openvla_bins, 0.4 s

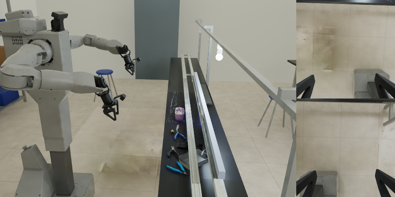R -189 100 1518, 40 87 29, -7 34 -94, 89. L -130 -219 2197, 35 89 31, -6 35 -93, 89. Base. Head 0 22. Camera 880, 0 -94 -34

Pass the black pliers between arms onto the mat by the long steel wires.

128 128 128 128 128 128 253 128 128 128 128 128 128 252 143 130 128 128 128
